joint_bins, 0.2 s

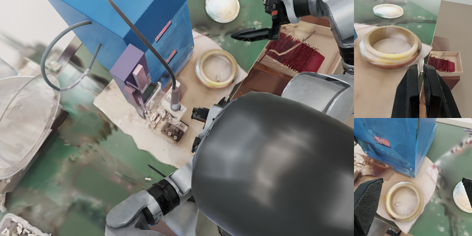R joints 26 -40 -71 -45 32 70 69, 163 -283 194, 75 31 -59, 35 -94 -4, 82. L joints -53 16 -109 -7 -49 -8 32, 100 -167 55, 19 -93 -30, -97 -22 8, 4. Camera 98 51 718, 11 -18 -98, -85 -53 0

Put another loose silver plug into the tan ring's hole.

128 128 128 128 128 128 128 255 123 110 138 139 113 144 134 0
